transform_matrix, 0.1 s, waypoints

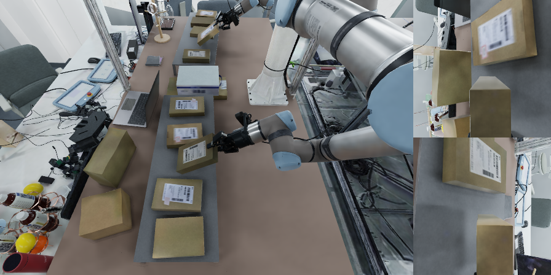R 360 -443 239, 82 3 -57, 57 2 82, 32. L 370 634 252, 82 1 -57, -57 -1 -82, 36. Camera 376 1055 918, 2 -58 -81, -100 -3 0
right matrix: -0.031 0.574 0.818 0.360 1.000 0.018 0.026 -0.443 0.000 0.819 -0.574 0.239; gripper: 0.032
left matrix: 0.014 -0.571 0.821 0.370 -1.000 -0.013 0.008 0.634 0.006 -0.821 -0.571 0.252; gripper: 0.036

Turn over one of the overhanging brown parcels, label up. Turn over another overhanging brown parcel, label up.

right matrix: -0.037 0.573 0.818 0.359 0.999 0.028 0.026 -0.443 -0.008 0.819 -0.574 0.218; gripper: 0.045
left matrix: 0.003 -0.572 0.821 0.369 -1.000 0.005 0.007 0.632 -0.008 -0.821 -0.572 0.231; gripper: 0.049
